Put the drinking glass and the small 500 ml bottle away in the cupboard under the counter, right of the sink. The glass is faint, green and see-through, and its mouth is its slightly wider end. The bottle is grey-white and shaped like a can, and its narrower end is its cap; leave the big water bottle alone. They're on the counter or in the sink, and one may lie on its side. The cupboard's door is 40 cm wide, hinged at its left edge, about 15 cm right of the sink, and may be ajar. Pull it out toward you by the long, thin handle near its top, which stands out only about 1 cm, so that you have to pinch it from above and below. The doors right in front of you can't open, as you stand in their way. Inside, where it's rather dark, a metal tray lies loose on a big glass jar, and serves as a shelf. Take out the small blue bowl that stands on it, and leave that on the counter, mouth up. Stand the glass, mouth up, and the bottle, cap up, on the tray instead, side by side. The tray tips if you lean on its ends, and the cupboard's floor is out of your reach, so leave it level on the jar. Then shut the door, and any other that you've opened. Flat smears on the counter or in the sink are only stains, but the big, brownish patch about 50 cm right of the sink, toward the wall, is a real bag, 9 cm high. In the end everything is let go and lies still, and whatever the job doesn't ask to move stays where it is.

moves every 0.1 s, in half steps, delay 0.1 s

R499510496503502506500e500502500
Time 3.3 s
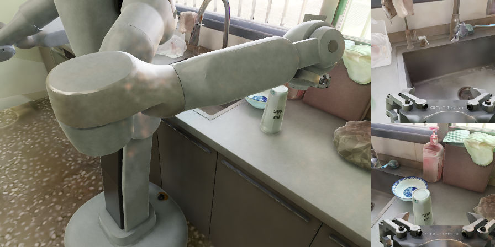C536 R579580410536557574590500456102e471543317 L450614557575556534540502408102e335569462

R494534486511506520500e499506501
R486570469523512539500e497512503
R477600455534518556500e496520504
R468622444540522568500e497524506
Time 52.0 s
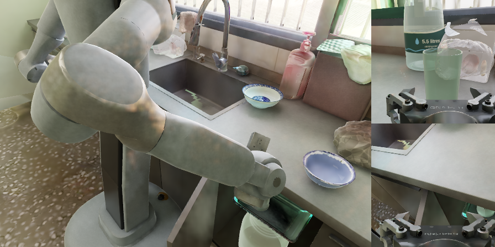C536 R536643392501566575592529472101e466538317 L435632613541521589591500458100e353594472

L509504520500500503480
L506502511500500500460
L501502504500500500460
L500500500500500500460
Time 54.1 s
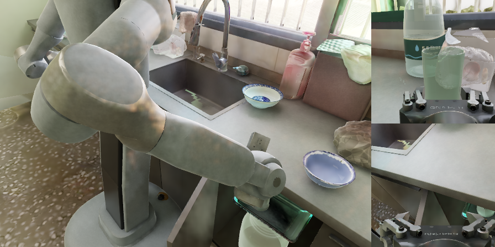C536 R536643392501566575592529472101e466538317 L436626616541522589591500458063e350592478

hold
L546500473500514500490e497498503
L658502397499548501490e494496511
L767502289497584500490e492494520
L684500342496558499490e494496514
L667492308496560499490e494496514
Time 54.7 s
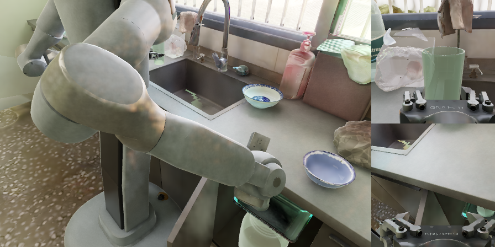C536 R536643392501566575592529472101e466538317 L469626591569523569570500429063e349591480

L669486260499572499490e492494520
L623488312496552496490e497496511
L552490405499526499490e497498506
L521496459500512500490e499498504
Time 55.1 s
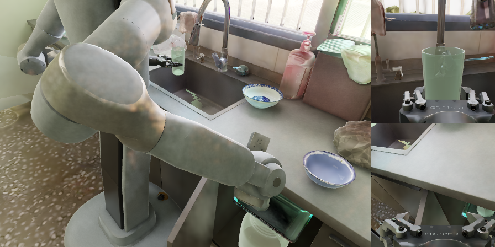C536 R536643392501566575592529472101e466538317 L495624555590523537539499408063e348591482

L513498473497506500490
hold
hold
hold
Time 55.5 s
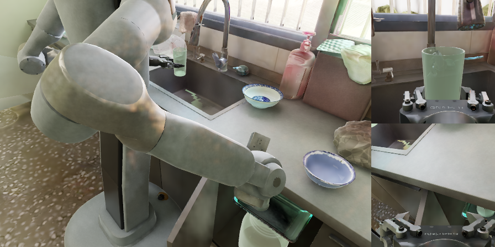C536 R536643392501566575592529472101e466538317 L496624551591523535536498407063e348591483

hold
L514502486499504499490e507506501
L552502447496516496490e524522507
L601500392493532496490e550542515
L637492338490546493490e574558525
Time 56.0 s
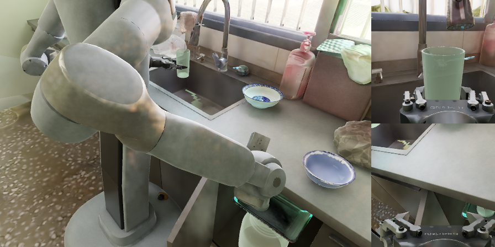C536 R536643392501566575592529472101e466538317 L503624544594523527528496404063e352594484

L654476295491558492490e594564533
L650464266496568493490e611564542
L630450249499572493490e619558547
L597448250506572494490e622546550
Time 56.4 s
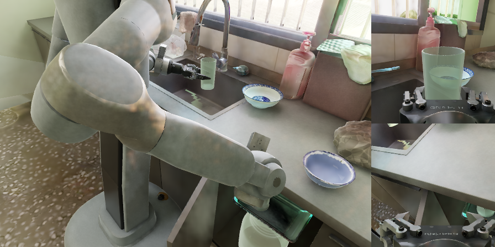C536 R536643392501566575592529472101e466538317 L535618495596518478479492403063e373606493

L560456268510568496490e615532549
L531468306511558497490e602520544
L512482354511544500490e579512533
L504492414507526501490e551506519
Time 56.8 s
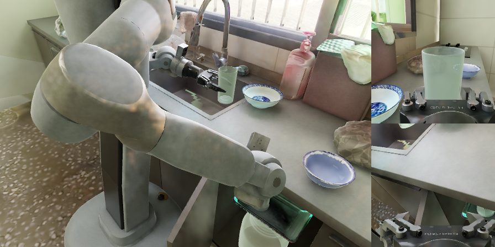C536 R536643392501566575592529472101e466538317 L542611455579520442441500419063e391611501

L501496465503512500490e523502508
L500500492
hold
L501496499
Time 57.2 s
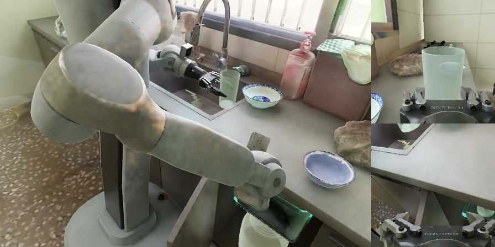C536 R536643392501566575592529472101e468540317 L542611451576521439437500422063e396612503

L501496499
L501496499
L501498499
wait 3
R530448583515486487500e527522498
R566320747546454464500e591562499
R554340713539458469500e581552501
R506288725544446459500e600552509
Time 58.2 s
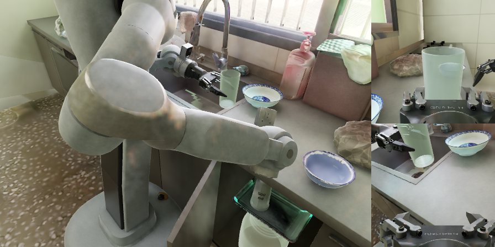C536 R544620423494550587598517497101e477545318 L542611450576521438437500422063e396612503

R473302687538450464500e592542512
R473360625527464473500e565526511
R489466526507492493500
R500500500
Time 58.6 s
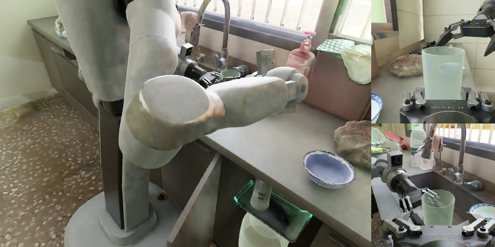C536 R540595446481536591598501520101e490551319 L542611450576521438437500422063e396612503

hold
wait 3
R499504510
R496510521
R493512527
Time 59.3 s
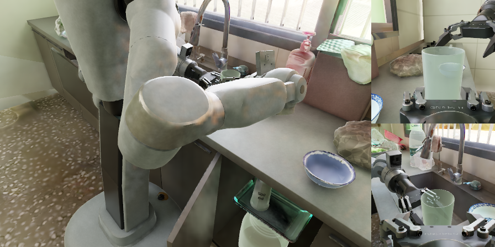C536 R540596448482536591598500519101e491552319 L542611450576521438437500422063e396612503

R493512527 Le500496523
R496512527 Le502494527
R495512528
R493512527
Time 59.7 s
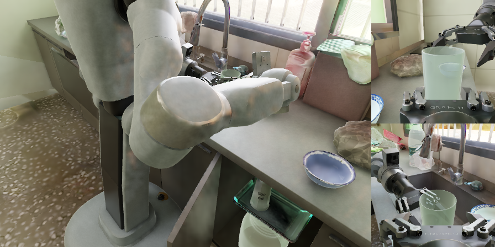C536 R540599454482536591598500519101e495552320 L543610451576521439437501422063e396611505

R493512524
R493510521500498500478
R494508520500498500478 Le502494527
R497504511500500500460 Le502494527
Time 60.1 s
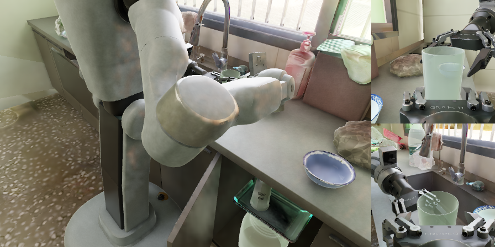C536 R539601458481536591598500520083e499552321 L542610450576521438437500422063e396611506

R499500504500500500460
R500500500500500500460
R500500500499500501460
R500500500499500501460
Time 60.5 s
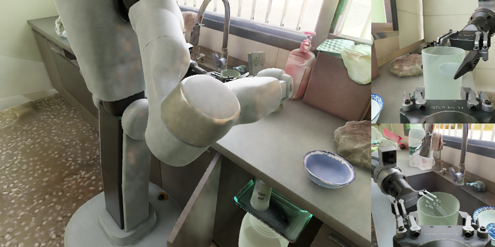C536 R538601459481536591598500520066e500552321 L542611451576521438437501422063e397611508

R500500500500500500460
L501498499500500500514
L501498499500500500514
L500498500500500500512
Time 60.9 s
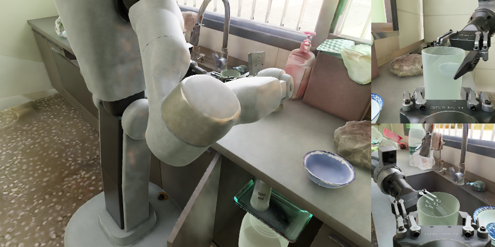C536 R538601459481536591598500520066e500552321 L542610450576521438437501422072e397611509

L500504503
L500504503
L501504501
hold
R500490500 L489488511500498500527
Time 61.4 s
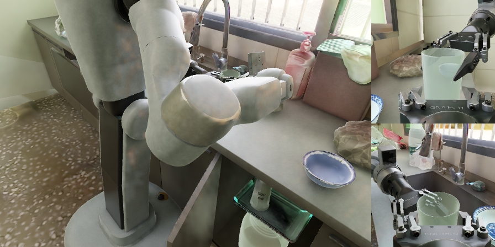C536 R538601459481536591598500520066e500552321 L543610450576521438437500422075e396610509

R500478500 L478474517500500500527
R500462500 L462454530500500500519
R500456500 L454442536500500500505
R500452500 L451436539
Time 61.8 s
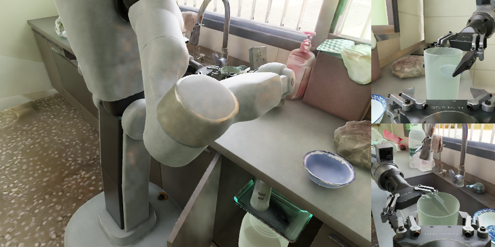C536 R538596459481536591598501520066e499552321 L537604455576521439437500422101e393609512

R500452500 L451436536
R500470500 L469462520e476484527
R500488500 L489486506e492490517
hold
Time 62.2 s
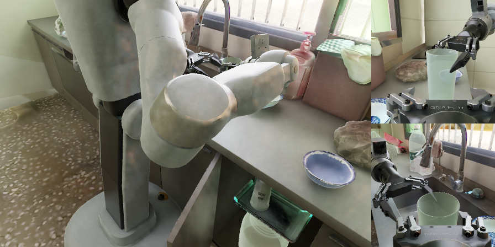C536 R539589459481536591598500520066e497552320 L530595460576521439437500422101e387606516

hold
hold
R504506487500502503490e490500499
R517526452504508510490e460502495
R533556398509516517490e419500491
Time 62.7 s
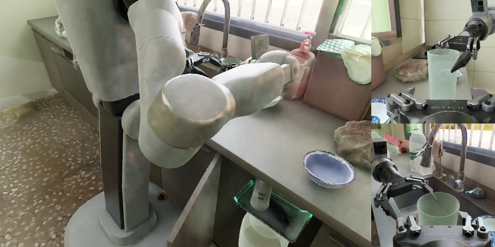C536 R539590455481534592598503519066e491552320 L530595460576521439437500422101e386606517

R534588340507526521490e385494491
R514612292504532521490e361482495
R476620260499534518490e352468505
R436616249493534516490e356458515
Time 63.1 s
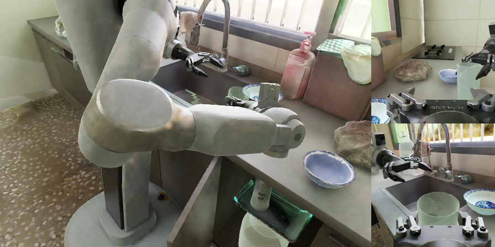C536 R539609418493528596599514503066e470549320 L530595460576521439437500422101e386606517

R405598266489532511490e371452522
R400572311486524509490e400454522
R427540383489516506490e439468516
R473514451496508501490e476486507
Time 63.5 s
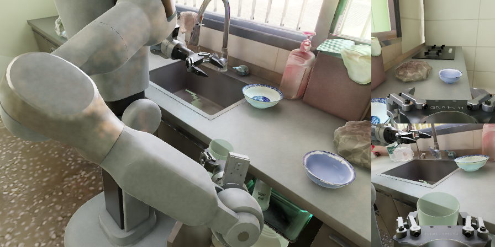C536 R521624381507535594597520485066e450542323 L530595460576521439437500422101e386606517

R494502489
hold
hold
hold
